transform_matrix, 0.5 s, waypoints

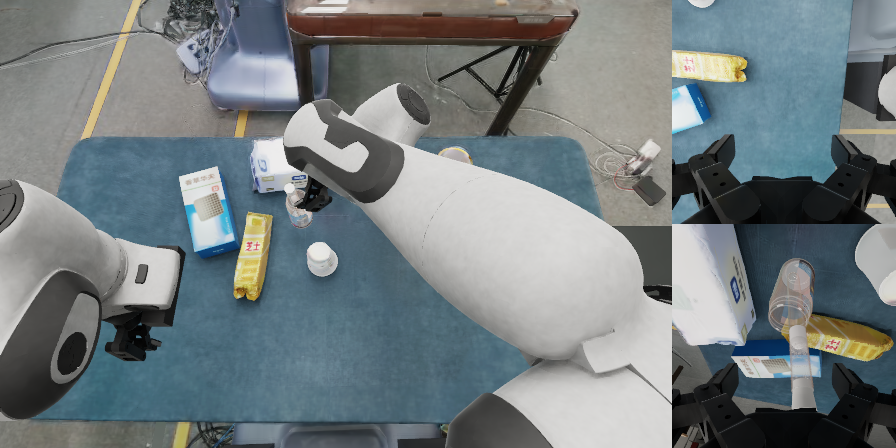R 601 54 197, 9 58 -81, -99 -6 -16, 82. L 325 249 307, -3 2 -100, -100 3 3, 85. Camera 212 -21 873, 40 0 -92, -3 -100 -1
right matrix: 0.143 -0.985 0.092 0.601 -0.813 -0.064 0.579 0.054 -0.565 -0.157 -0.810 0.197; gripper: 0.082
left matrix: -0.032 -0.999 -0.032 0.325 -0.999 0.031 0.025 0.249 -0.024 0.032 -0.999 0.307; gripper: 0.085

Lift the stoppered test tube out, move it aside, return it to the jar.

right matrix: 0.140 -0.988 0.071 0.588 -0.822 -0.076 0.565 0.024 -0.552 -0.137 -0.822 0.259; gripper: 0.085
